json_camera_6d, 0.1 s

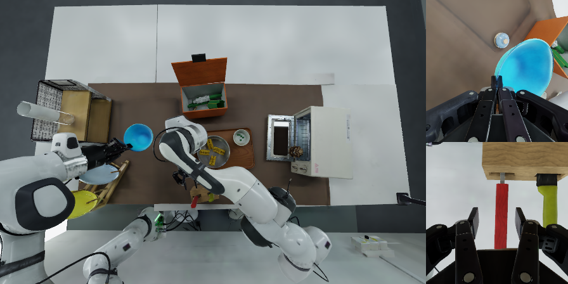R -107 219 655, 13 92 37, 99 -16 5, 47. L -353 20 559, 31 -22 92, 63 -68 -37, 4. Camera 874, 0 -9 -100
{"right": {"position": [-0.107, 0.219, 0.655], "rotation": [-0.103, -0.354, 0.930, 0.986, -0.163, 0.047], "gripper": 0.047}, "left": {"position": [-0.353, 0.020, 0.559], "rotation": [-0.714, -0.696, 0.076, 0.626, -0.684, -0.373], "gripper": 0.004}}

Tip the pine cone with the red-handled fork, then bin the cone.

{"right": {"position": [-0.096, 0.264, 0.671], "rotation": [-0.083, -0.376, 0.923, 0.985, -0.174, 0.018], "gripper": 0.048}, "left": {"position": [-0.353, 0.020, 0.559], "rotation": [-0.714, -0.696, 0.076, 0.626, -0.684, -0.373], "gripper": 0.000}}
